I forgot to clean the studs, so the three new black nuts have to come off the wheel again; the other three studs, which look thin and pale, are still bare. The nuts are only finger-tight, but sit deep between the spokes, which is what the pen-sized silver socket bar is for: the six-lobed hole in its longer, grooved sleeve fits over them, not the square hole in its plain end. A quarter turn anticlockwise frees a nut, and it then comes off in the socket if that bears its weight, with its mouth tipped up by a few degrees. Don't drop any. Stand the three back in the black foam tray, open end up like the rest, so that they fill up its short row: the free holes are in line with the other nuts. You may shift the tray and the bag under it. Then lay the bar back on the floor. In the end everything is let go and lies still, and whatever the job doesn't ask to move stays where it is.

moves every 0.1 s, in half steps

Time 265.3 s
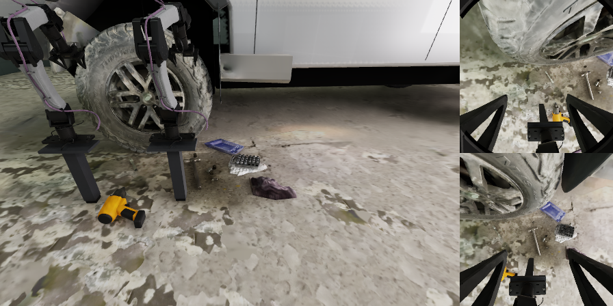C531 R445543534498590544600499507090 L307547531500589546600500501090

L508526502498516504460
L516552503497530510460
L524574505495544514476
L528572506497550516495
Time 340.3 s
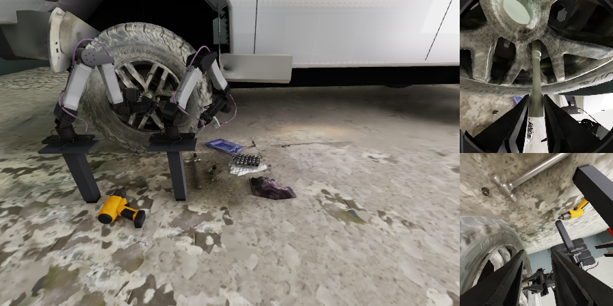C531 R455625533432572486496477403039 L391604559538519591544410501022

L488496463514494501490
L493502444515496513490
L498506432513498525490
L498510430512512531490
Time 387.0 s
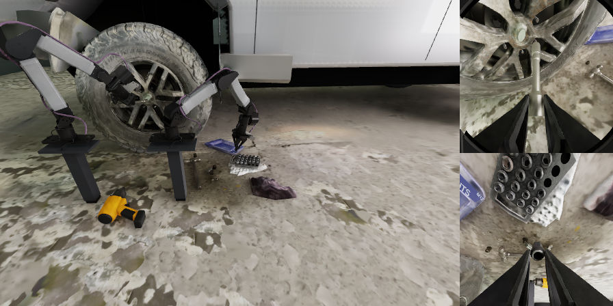C531 R512660532478597493546504411021 L366591533498566575586539468022

R609544514516486461490 L455428520508454530490
R603550514514488463490 L453424521506452532490
R587542515512490469490 L457430518508458530490
R569540514511492475490 L453442525509468526490
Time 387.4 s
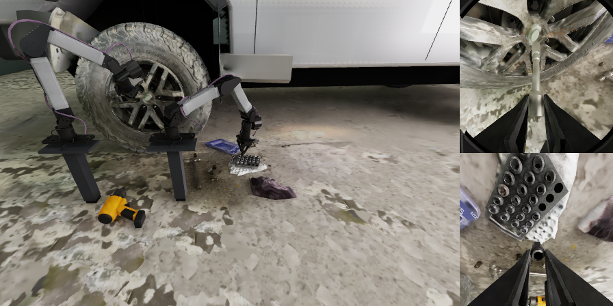C531 R519668532487599497550504414021 L366585536483568571588544479022

R557534511507494480490 L449456527511476525490
R551532511507496482490 L454460531511482523490
R547528509505498484490 L460456536515484519490
R542516508505498484490 L470454530517488517490
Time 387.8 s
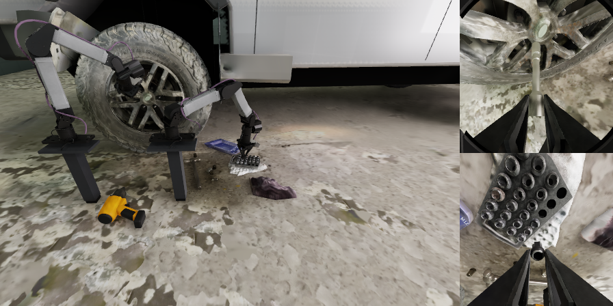C531 R521675532489599498552504415021 L363584538475569568587547484022

R545504510505498484490 L474454531517490517490
R545494510505500484490 L476458531517492517490
R542492508503500486490 L474460533517492517490
R542492508503500486490 L474460533517494517490
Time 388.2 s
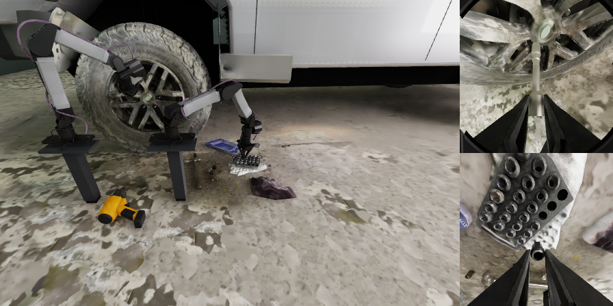C531 R521676533490600499552504415021 L362584540473569567586548485022

R540492506503500486490 L478458537517494515490
R534494504503500488490 L482456539519494513490
R522496501502500492490 L486456535519494511490
R514496501 L487456527519494511490
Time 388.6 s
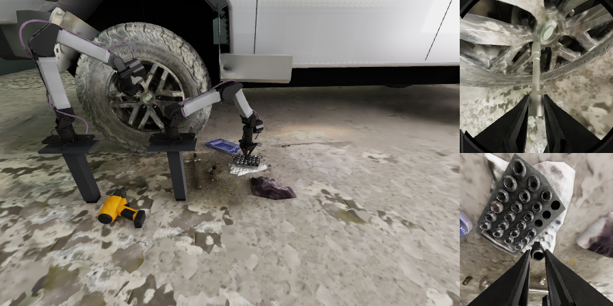C531 R526676533495600500552502415021 L360584543472569567586549485022

R506496504 L487458521517494511490
R502496504 L487458521517494511490
R500496504 L487458519517494511490
R500496502 L485460519517494511490
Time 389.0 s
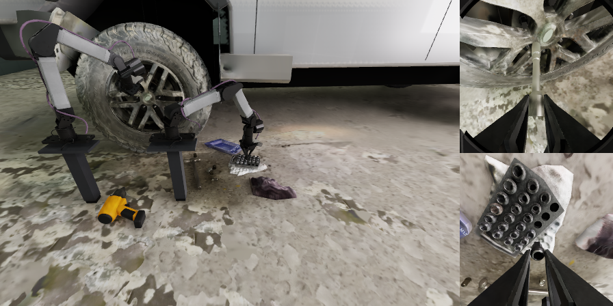C531 R526676533496600500552502415021 L361583544473568568586549485022

L483464515517494511490
L481472511515494511490
R500498502 L482478509511494509490
L486482507508496506490
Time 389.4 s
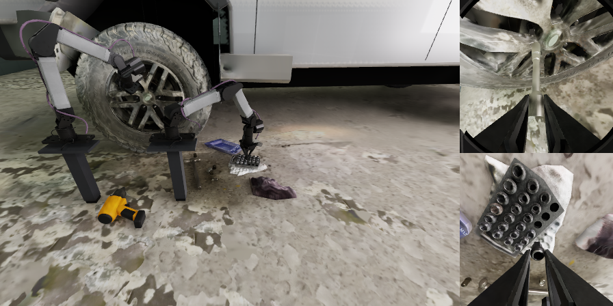C531 R526676533496600500552502415021 L360580545469564570584553489022

L492486504506496504490
L496492500
L500494500
hold
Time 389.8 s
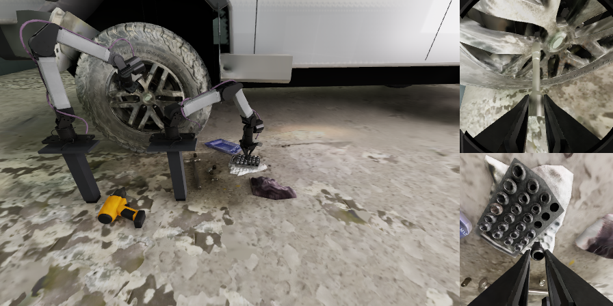C531 R526676533496600500552502415021 L359579546467562572583555491022

hold
hold
L502502496
hold
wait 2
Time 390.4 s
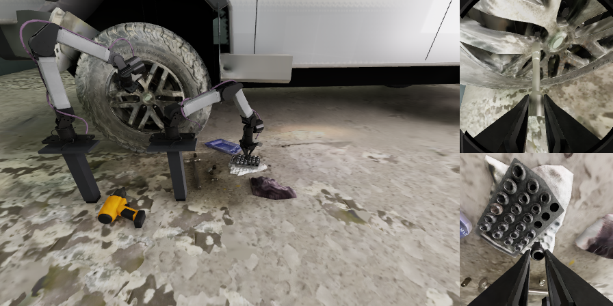C531 R526676533496600500552502415021 L359579546467562571583555491022

R510506505502500492490
R519510509503500486490
R525516509505500482490
R518516503503500486490
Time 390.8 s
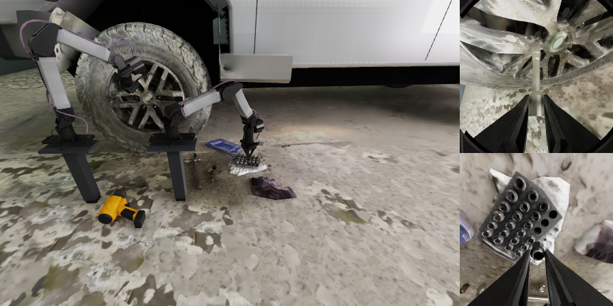C531 R529676534502600503553501415021 L359579546467562571583555492022

R510520499501500488490
R508522498499500490490
R504528496500502492490
R498532494
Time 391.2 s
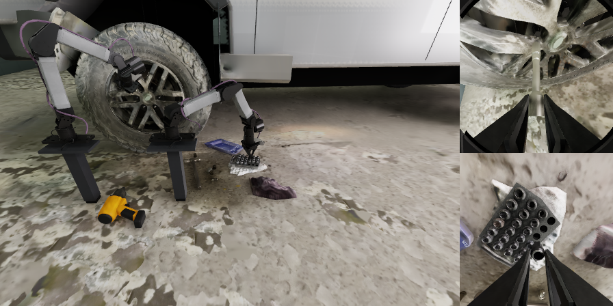C531 R531676535507600504552500415021 L359579546467562571583555492022

R491538490
R487540487
R487536487
R489528491
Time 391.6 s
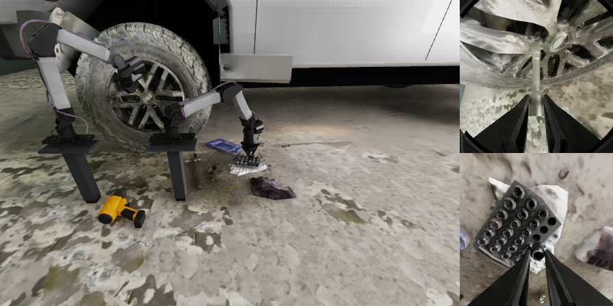C531 R531679535507600504552500415021 L359579546467562571583555492022

R494522492
R494520494
R494520492
R494518492
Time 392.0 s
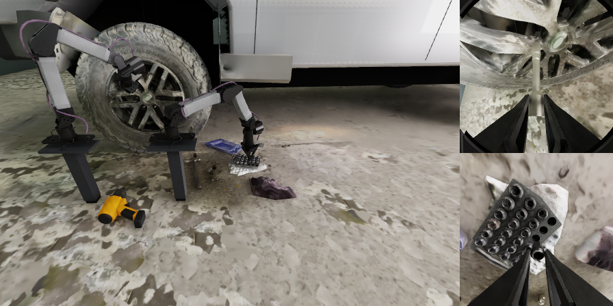C531 R531680534507600504552500415021 L359579546467562571583555492022

R494514496
R496506498
hold
hold
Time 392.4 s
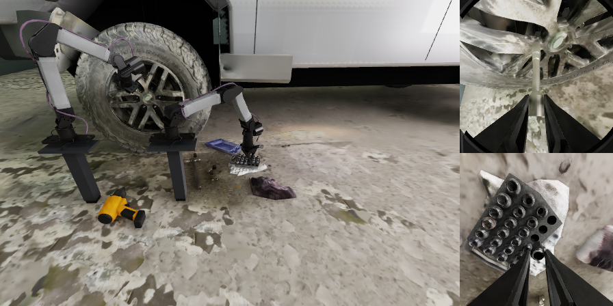C531 R530681534507600503552499415021 L359579546467562571583555492022

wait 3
R498506504 L502496508500504502490
R498514504 L507492514502504504490
R498520506500498500490 L511490521502506506490
R498526506 L514488529504506506490
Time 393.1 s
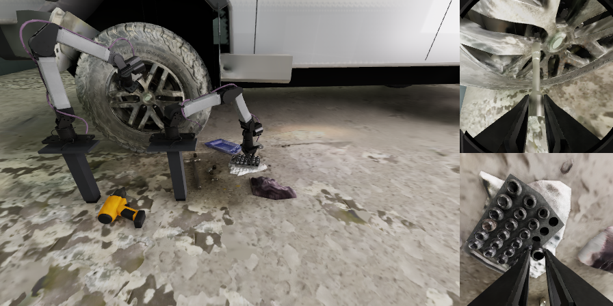C531 R530683535507600503552499415021 L359578546467561572583556490022

R498522504 L512490535504506504490
R500516502 L506498540502504504490
R500508502 L504506532
R502506502 L505510524
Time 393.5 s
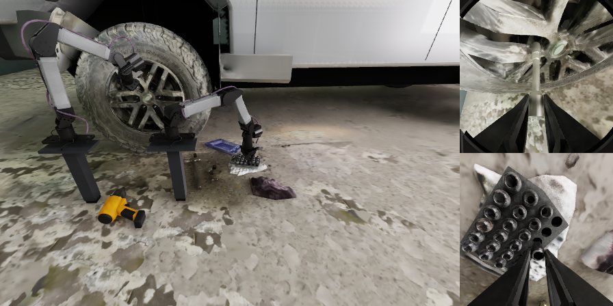C531 R530685535507600503552499415021 L359576550468560573582556490022

R504506502 L509510516
R502508502 L509508514
R502510502 L509508514
R502512502 L509508514
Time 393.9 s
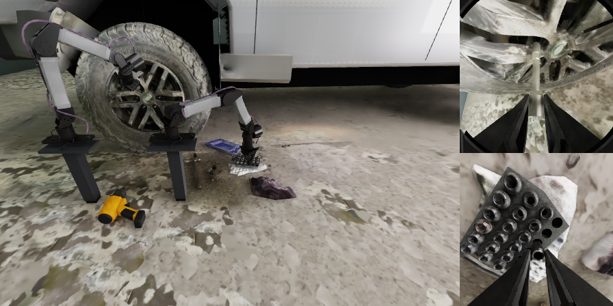C531 R530686535507600503552499415021 L359576550468560573581557489022

R502514502 L509508512
R500514500 L504504508
R500514500 L502500504
R500516500
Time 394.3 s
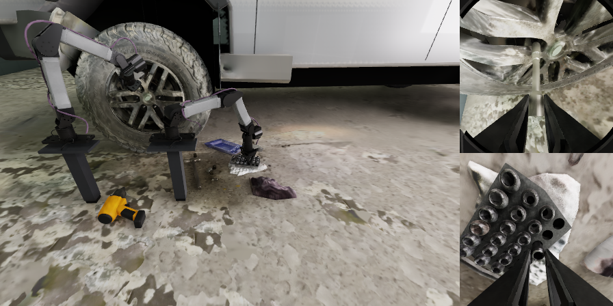C531 R530688535507600503552499415021 L360577551468560573581557489022

R502516500
R500512500
R500508500
R502504502
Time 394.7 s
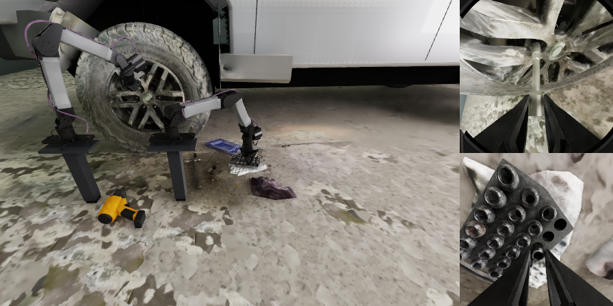C531 R530689535507600503552499415021 L360577552468560573581557489022

R502504502
hold
hold
hold
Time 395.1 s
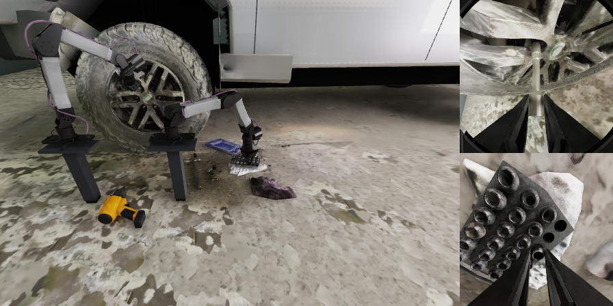C531 R530690535507600503552499415021 L360577552468560573581557489022

hold
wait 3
L498500502502498502490
L496502508
L497500512
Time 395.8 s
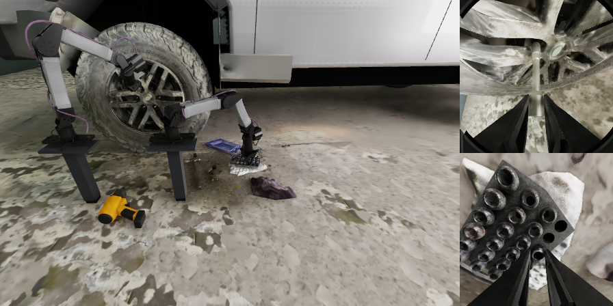C531 R530690535507600503552499415021 L360577552468560573581557489022

L497498516
L499496516
L501494514
L501498514
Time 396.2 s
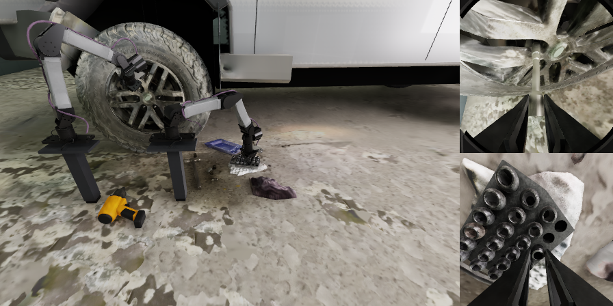C531 R530690535507600503552499415021 L360578553467560573581558489022

L503502516
L503504516
L503504516
L503504512
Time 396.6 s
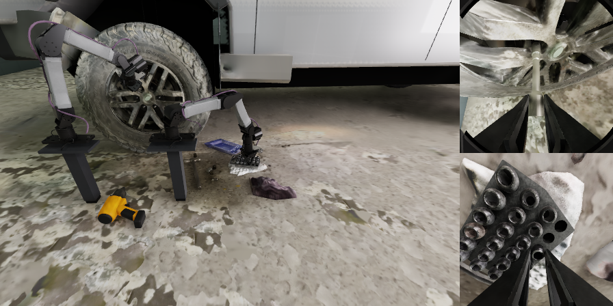C531 R530690535507600503552499415021 L360578554467560573581558489022

L505506512
L505508514
L507510512
L507512512
L509514512
L511518509506498498490
L512522507510496499490
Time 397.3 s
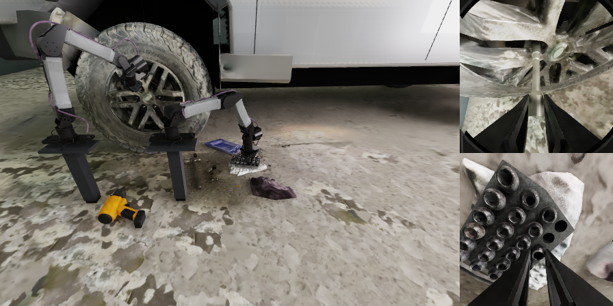C531 R530690535507600503552499415021 L360579554466559573580559490022

L512526505514494499490
L514528503516494497490
L514530503518494497490
L514528503518494497490
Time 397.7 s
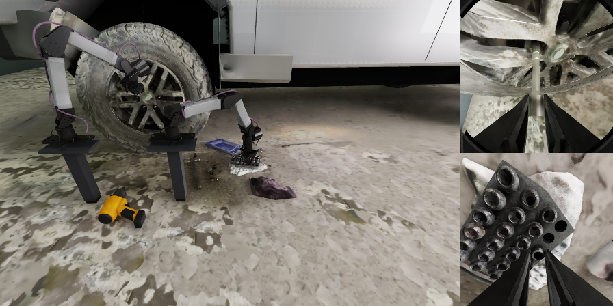C531 R530690535507600503552499415021 L361581554463553576579561496022

L512528501518494497490
L512528501518494497490
L512528501518494497490
L510528501516494499490
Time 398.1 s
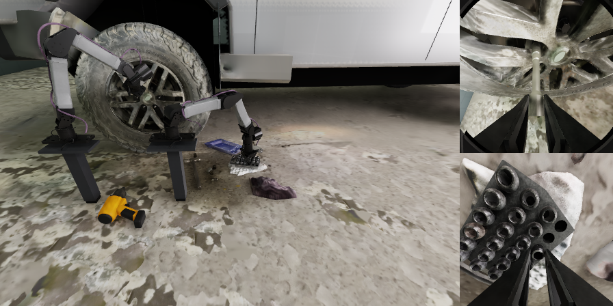C531 R530690535507600503552499415021 L362583555460547578580560504022

L506522498512496499490
L504516496506498502490
L502514496
L502512498
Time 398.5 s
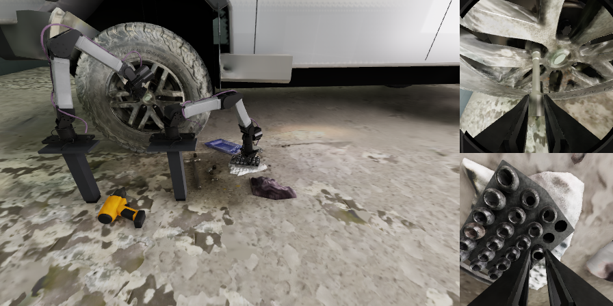C531 R530690535507600503552499415021 L363584556459545579580559508022

L500500500500500500490
hold
hold
L504500498
L504500498
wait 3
R500500500500500500514 L502500502502500498490
R500500500500500500507 L504500504
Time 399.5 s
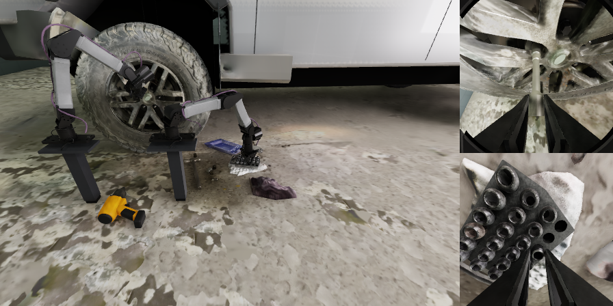C531 R530690535507600503552499415021 L363584557459545579580559508022

R500500498500500500506 L506504506505502490490
R500500496 L508506508507502484490
R506490502500500498500 L510506507508502471490
R512480505502500496500 L514506505508502460490
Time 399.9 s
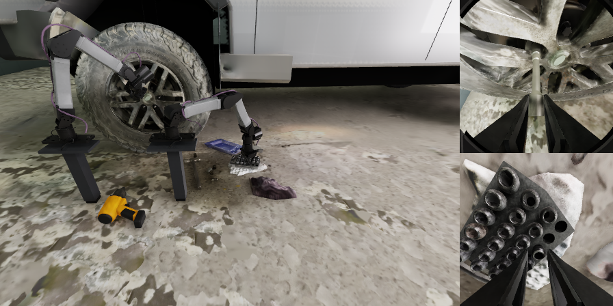C531 R530690535507600503552499415028 L363585557460545580582556510022

R517474509 L518502503509504447490
R521468511504500494500 L518500505509504437490
R519464511504500494500 L520500505510504431490
R519462511504500494500 L522498505512502425490
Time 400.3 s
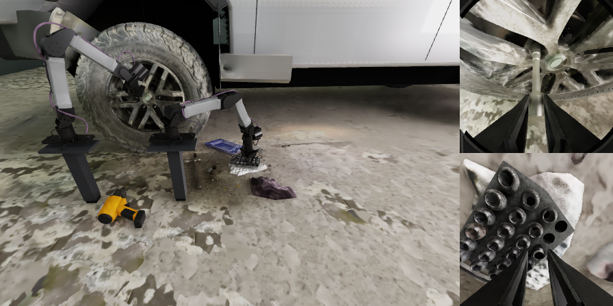C531 R530690535507600503552499415028 L363585557470550581592539511022

R519456511 L522498507512502423490
R523448513504500494500 L522496507512502423490
R523440515504500494500 L521496509512502425490
R523434515504500494500 L521494509514504425490
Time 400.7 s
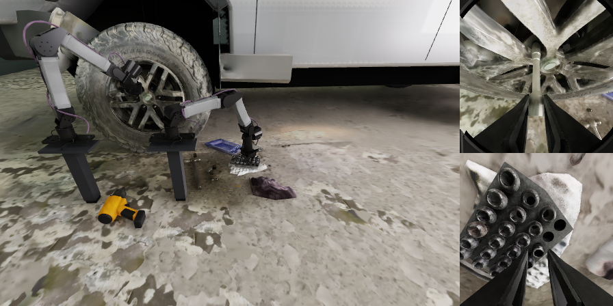C531 R530688535508600503552499415028 L364585557484553583599509513022

R519430511 L521492509514504427490
R514430507502500496500 L520490505512504431490
R506430502500500498511 L518486505512504431490
R504432498498500500511 L518484503512504431490
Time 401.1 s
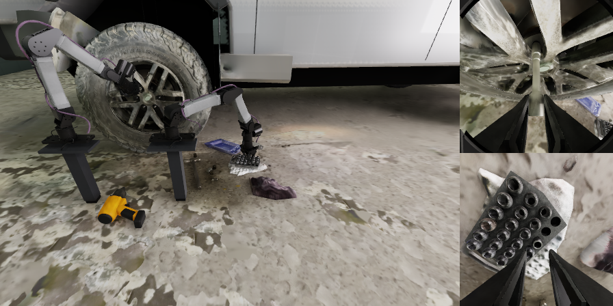C531 R529683535507600503552499415035 L364586557499552585597480514022

R500412500498500500507 L516484503513506435490
R502392504500502500500 L516484503513506441490
R504384506 L516482503513506447490
R488386509498508504500 L514480503513504449490
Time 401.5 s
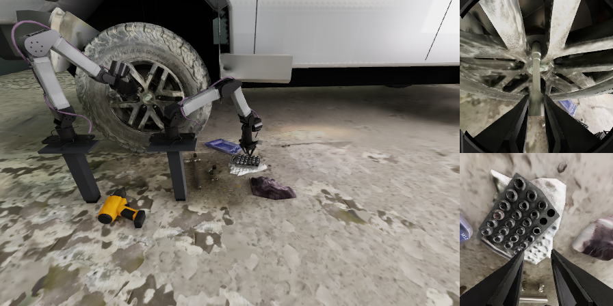C531 R528672534505600502552499415039 L365586557510548587589457513022

R464398506495514510500 L514478503513504449490
R442414499491518517500 L512478503513506451490
R423426492489520521500 L510476503513506451490
R417430490487524523500 L510474503513506451490
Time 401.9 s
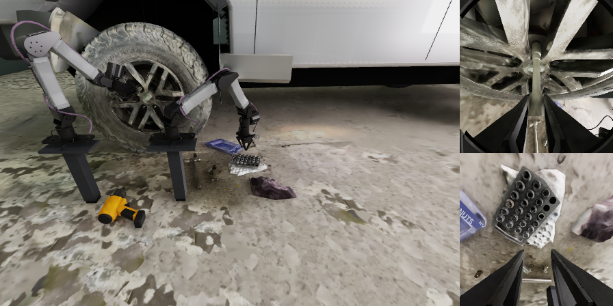C531 R522663535500600498548498413039 L365586557517544588581443513022

R421430490489526523500 L510474503513506451490
R421428492489528523500 L510472501515504451490
R417426492489528525500 L508470502515504451490
R417428490489528525500 L508470502517504453490
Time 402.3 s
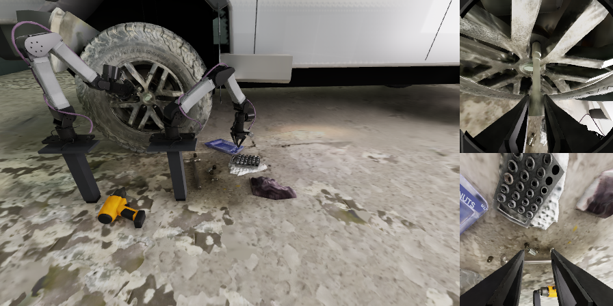C531 R510657534489599491539496408039 L365585557524539589569428512022

R413428491489528525500 L506468502517504453490
R409428489487528527500 L506468502519504451490
R411428491487528525500 L506466502519504453490
R411428491487528527500 L504470500520504455490
